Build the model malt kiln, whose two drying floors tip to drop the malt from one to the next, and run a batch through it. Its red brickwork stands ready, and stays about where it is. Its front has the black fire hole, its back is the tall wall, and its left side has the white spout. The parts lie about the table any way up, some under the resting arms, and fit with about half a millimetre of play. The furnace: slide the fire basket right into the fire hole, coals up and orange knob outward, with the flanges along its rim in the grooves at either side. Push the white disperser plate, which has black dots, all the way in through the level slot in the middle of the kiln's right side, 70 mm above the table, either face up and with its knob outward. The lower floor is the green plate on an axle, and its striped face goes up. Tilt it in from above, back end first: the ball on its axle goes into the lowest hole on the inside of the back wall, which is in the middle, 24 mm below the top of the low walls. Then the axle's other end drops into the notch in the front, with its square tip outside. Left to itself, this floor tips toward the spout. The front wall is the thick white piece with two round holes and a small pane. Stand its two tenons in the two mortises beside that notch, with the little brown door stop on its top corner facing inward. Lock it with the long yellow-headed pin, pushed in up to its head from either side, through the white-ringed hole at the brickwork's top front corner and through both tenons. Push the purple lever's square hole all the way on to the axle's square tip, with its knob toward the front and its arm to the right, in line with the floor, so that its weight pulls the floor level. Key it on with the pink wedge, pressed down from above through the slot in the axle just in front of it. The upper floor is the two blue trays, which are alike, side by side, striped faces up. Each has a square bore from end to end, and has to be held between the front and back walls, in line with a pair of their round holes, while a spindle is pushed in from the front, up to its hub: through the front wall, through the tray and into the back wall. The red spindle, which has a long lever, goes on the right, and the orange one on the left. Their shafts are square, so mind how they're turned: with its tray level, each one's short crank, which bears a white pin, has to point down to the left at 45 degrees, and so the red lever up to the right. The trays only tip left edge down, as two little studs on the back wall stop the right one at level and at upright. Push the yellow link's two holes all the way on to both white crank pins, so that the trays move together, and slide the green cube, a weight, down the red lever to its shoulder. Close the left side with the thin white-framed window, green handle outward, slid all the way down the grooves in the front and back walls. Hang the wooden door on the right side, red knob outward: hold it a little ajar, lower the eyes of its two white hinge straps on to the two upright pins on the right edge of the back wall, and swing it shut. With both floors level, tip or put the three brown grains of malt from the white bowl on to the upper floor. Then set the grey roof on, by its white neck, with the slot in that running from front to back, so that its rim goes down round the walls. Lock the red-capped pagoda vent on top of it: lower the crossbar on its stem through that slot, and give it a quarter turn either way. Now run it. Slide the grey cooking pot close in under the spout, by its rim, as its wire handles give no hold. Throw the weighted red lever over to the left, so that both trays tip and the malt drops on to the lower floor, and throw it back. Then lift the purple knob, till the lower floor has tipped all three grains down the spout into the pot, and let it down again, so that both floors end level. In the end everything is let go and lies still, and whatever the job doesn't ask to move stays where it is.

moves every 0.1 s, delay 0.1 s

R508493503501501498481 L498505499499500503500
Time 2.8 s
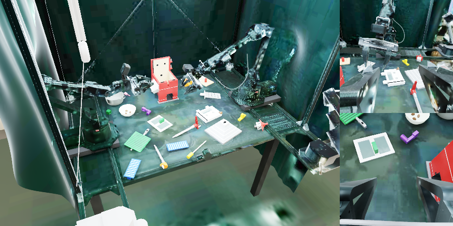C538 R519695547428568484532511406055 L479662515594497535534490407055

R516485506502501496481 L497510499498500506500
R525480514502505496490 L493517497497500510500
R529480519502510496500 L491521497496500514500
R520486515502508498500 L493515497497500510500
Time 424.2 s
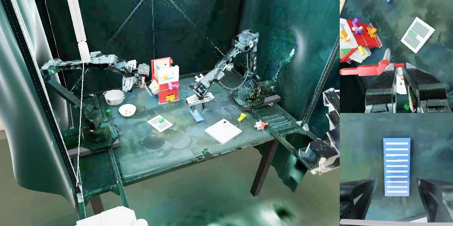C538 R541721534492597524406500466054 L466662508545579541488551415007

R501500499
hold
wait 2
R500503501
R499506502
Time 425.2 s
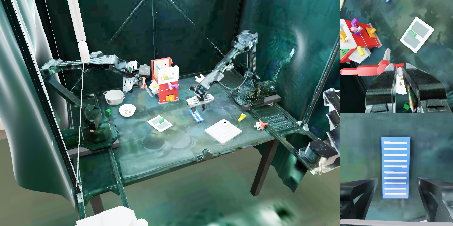C538 R542725534492597524407501464054 L466662508545580541487551415007

R497507503
R497507504
R497507505
R497507506
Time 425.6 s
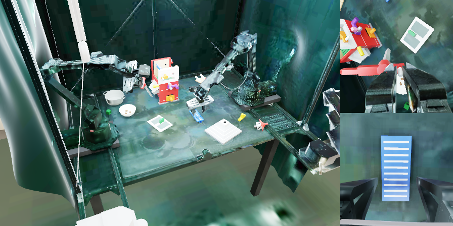C538 R542727534492597524407501464054 L466662508545580541487551415007

R497508506
R497508506
R497508506
R497508506
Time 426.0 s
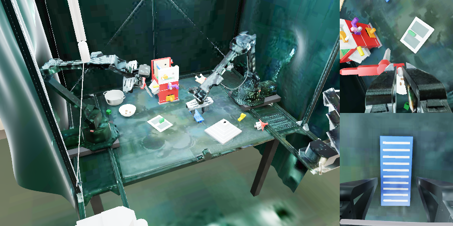C538 R541730534492597524407501464054 L466662508545580541487551415007

R497508507
R497505506
R497502505
R498501504
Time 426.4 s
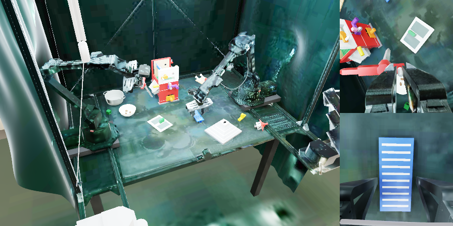C538 R541732535492597524407501464054 L466662508545580541487551415007

R498500504
R498500504
R499500503
R499500502
hold
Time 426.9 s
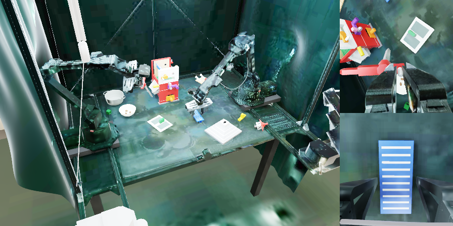C538 R541732536492597524406501465054 L466662508545580541487551415007

hold
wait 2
R500499500501500500460
R500499500501500500460
R499500499500500501460
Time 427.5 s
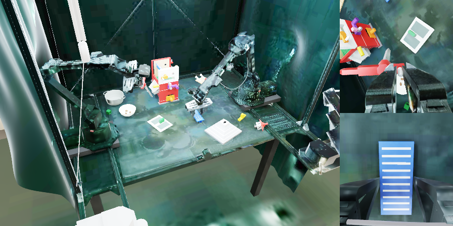C538 R541732536492597525406501465046 L466662508545580541487551415007

R499500498500499501460
R499500498500499500460
hold
hold
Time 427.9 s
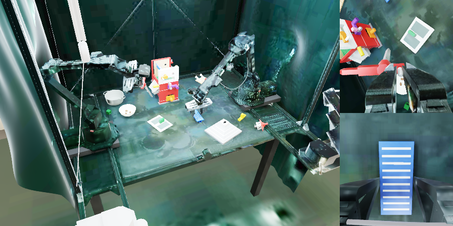C538 R540732536492596525406501465046 L466662508545580541487551415007

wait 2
R500490500
R500480499
R496461502499500502490
R491444502498500505490
R488433505498500506490
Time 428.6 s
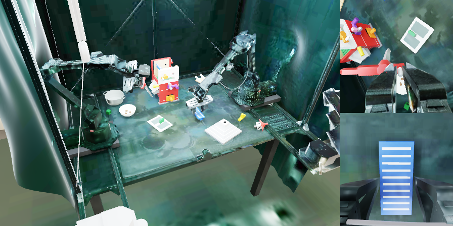C538 R541723537492596526407502464046 L466662508545580541487551415007

R487430510498501506490
R486429513498501506490
R486429514498501507490
R486429515498501507490
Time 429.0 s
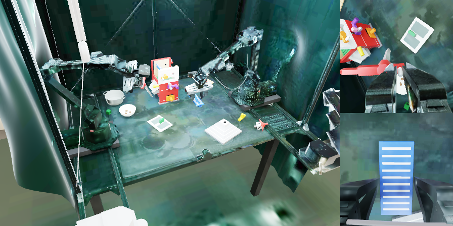C538 R538701541488596525407498464046 L466662508545580541487551415007

R486429515498500508490
R486429517498501508490
R485430519498501508490
R481435526497500511490
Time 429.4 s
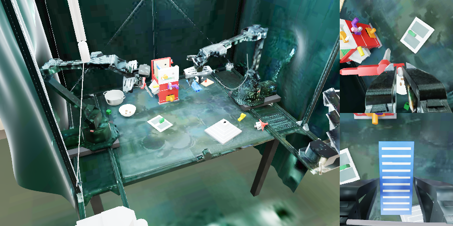C538 R533679546482595524407492463046 L466662508545580541487551415007

R476440534497500513490
R474458538497500514490
R474473538498500515490
R473482536498500515490
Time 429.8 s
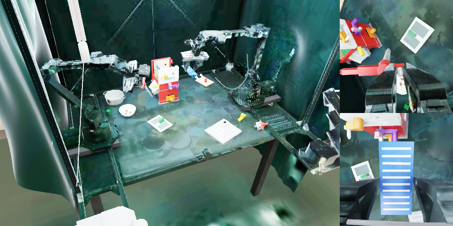C538 R525665557469593521410478463046 L466662508545580541487551415007

R482488524498500511490
R483493526499500510490
R481496529499499511490
R478496536498499512490
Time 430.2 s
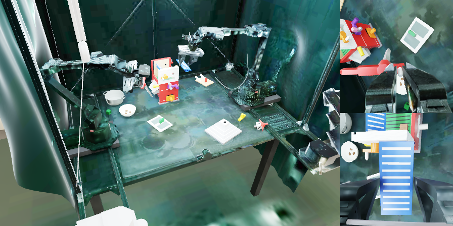C538 R518663566458589519413467462046 L466662508545580541487551415007

R484496528499500509490
R484497527499500510490
R481499528498499511490
R478499535498499513490
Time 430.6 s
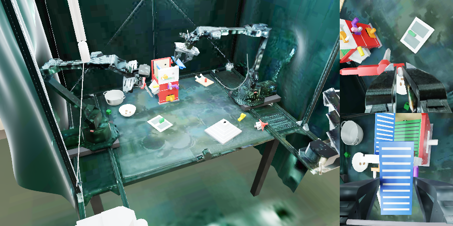C538 R511664575448584517418457462046 L466662508545580541487551415007

R484499528499500510490
R485499526499500509490
R484500523499499508490
R483499526499500509490
